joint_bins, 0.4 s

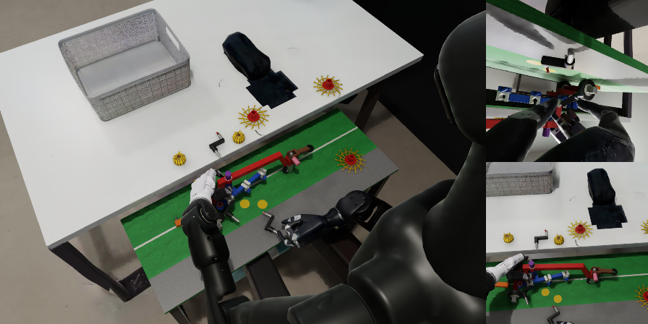R joints -2 2 24 -2 165 -18 -66, 292 63 -67, 75 46 -48, -58 80 -14, 23, tips 1 89 167, -1 132 183, -14 93 121, -32 100 124, -51 106 119. L joints -20 18 -6 7 35 11 -39, 463 137 -30, -2 -72 -70, 100 -3 0, 20, tips -3 102 162, -4 146 168, 12 111 112, 28 109 113, 48 110 110. Camera -14 345 882, 48 -26 -84, -47 -88 0

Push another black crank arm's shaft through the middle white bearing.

109 137 111 189 147 159 133 79 128 128 128 128 128 128 128 128 128 128 128 128 128 128 128 128 128 128 128 128 128 128 0 128 128 128 128 128 128 128 128 128 128 128 128 128 128 128
